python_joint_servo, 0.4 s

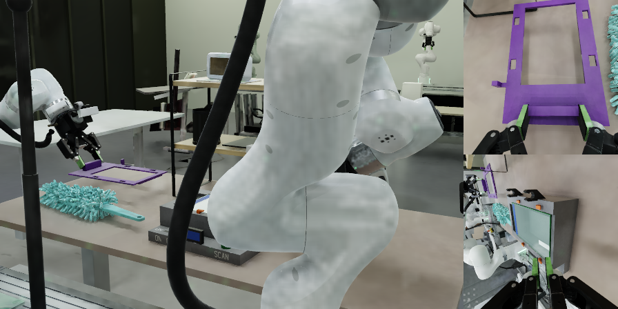R joints 26 -26 -30 -158 52 120 -34, 349 -243 132, -2 83 -56, 1 -56 -83, 13. L joints -81 -70 91 -120 34 111 84, 511 486 77, 1 -62 -78, -100 -1 0, 71. Camera -639 -652 458, 85 47 -22, 49 -87 0
right.servo_j([0.462, -0.447, -0.526, -2.764, 0.915, 2.086, -0.592])
right.gripper.move(0.013)
left.servo_j([-1.419, -1.221, 1.580, -2.086, 0.585, 1.934, 1.475])
left.gripper.move(0.071)

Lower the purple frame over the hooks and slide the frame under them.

left.servo_j([-1.381, -1.200, 1.498, -2.082, 0.532, 1.872, 1.452])
left.gripper.move(0.031)
